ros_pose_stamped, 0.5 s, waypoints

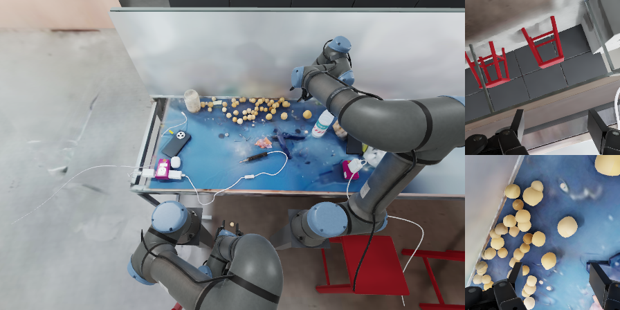R 623 -256 185, 11 29 -95, -84 -48 -24, 67. L 26 69 -76, 95 -2 -30, 13 93 34, 65. Camera -142 42 952, 47 2 -88, 2 -100 -1
right_pose: {position: {x: 0.6234, y: -0.2564, z: 0.1846}, orientation: {x: -0.859, y: 0.487, z: 0.026, w: 0.157}}
right_gripper: {position: 0.0667}
left_pose: {position: {x: 0.0265, y: 0.0685, z: -0.0763}, orientation: {x: 0.154, y: 0.791, z: 0.100, w: 0.584}}
left_gripper: {position: 0.0655}

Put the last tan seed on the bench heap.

right_pose: {position: {x: 0.6233, y: -0.2563, z: 0.1844}, orientation: {x: -0.859, y: 0.487, z: 0.026, w: 0.157}}
right_gripper: {position: 0.0661}
left_pose: {position: {x: 0.0197, y: -0.0111, z: -0.2339}, orientation: {x: 0.063, y: 0.832, z: 0.106, w: 0.540}}
left_gripper: {position: 0.0663}
